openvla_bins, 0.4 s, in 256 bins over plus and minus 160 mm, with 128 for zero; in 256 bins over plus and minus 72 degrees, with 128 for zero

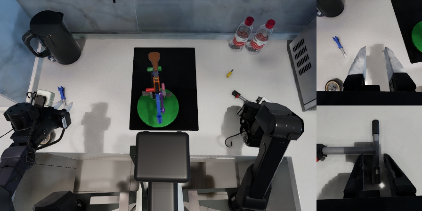R 428 23 958, 46 -37 81, 79 59 -18, 28. L -321 -6 730, 18 -53 83, 98 20 -8, 25. Camera 929, -1 -32 -95

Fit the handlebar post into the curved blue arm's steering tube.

128 127 128 129 128 128 0 128 128 128 128 128 128 62
